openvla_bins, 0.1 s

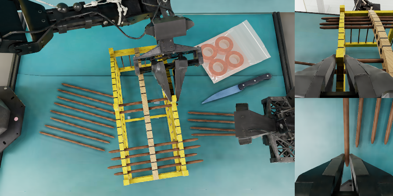R 307 95 621, 2 30 96, 0 -96 30, 5. L 59 -4 528, 15 99 1, -99 15 -2, 9. Camera 694, -1 -29 -96

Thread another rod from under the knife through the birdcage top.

127 120 113 129 125 122 0 128 128 128 128 128 128 0
